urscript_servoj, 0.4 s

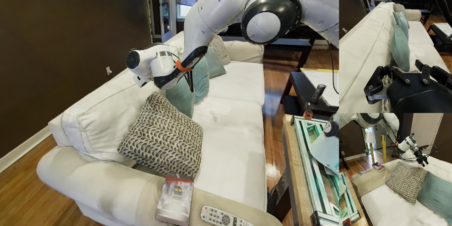R joints 5 58 -16 -72 -50 123 -67, 749 -243 535, 4 -81 -59, -100 -7 2, 78. Camera 336 594 961, 34 -74 -58, -92 -39 -4
servoj([0.0958, 1.0101, -0.2766, -1.2516, -0.8800, 2.1426, -1.1682])
rq_move(31)

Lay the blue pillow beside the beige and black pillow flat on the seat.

servoj([0.0224, 1.1306, -0.2656, -1.1467, -0.8665, 2.2090, -1.2207])
rq_move(30)
